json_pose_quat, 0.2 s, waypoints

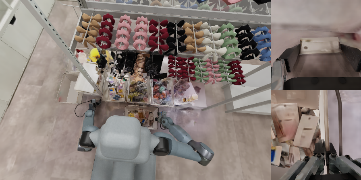R 231 -282 -2, 20 19 -96, 3 -98 -19, 3. L 417 446 -111, 74 7 -67, 8 -100 0, 81. Camera 35 -46 1412, 34 1 -94, 9 -100 2
{"right": {"position": [0.231, -0.282, -0.002], "rotation": [0.095, -0.990, -0.007, -0.101], "gripper": 0.003}, "left": {"position": [0.417, 0.446, -0.111], "rotation": [0.019, -0.913, -0.037, -0.406], "gripper": 0.081}}

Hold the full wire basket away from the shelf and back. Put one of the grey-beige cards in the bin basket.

{"right": {"position": [0.232, -0.281, -0.002], "gripper": 0.000}, "left": {"position": [0.412, 0.446, -0.114], "rotation": [0.020, -0.915, -0.037, -0.401], "gripper": 0.062}}
